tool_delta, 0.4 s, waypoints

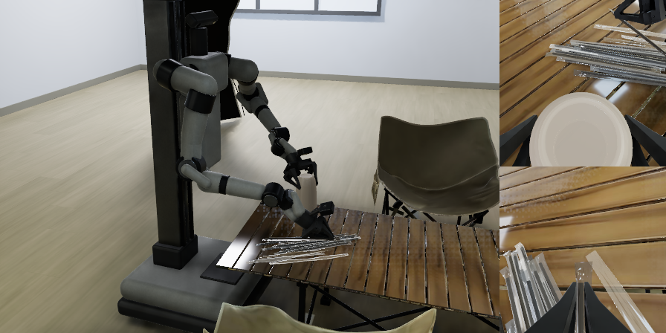R 266 816 1562, 80 60 2, -22 32 -92, 6. L 215 737 1828, 40 58 -71, -88 0 -48, 74. Base. Camera 875, 0 34 94, 100 0 0

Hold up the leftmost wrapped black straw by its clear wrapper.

R527594477491518544494 L500500500500500500493 B500500500
